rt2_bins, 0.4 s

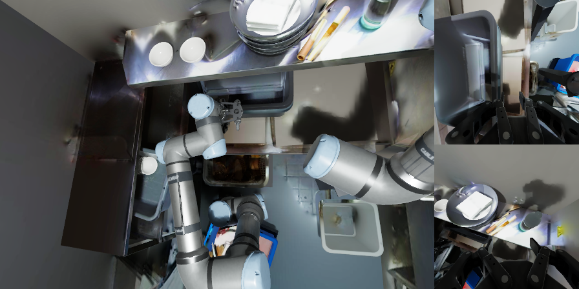R 371 -362 721, 50 0 -87, -2 -100 -1, 87. L 364 121 342, 19 -7 -98, -92 32 -20, 40. Camera -3 -1 1206, 29 21 -93, -27 -92 -29

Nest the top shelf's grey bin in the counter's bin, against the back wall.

0 128 128 128 128 128 128 0 129 128 128 128 128 128 137
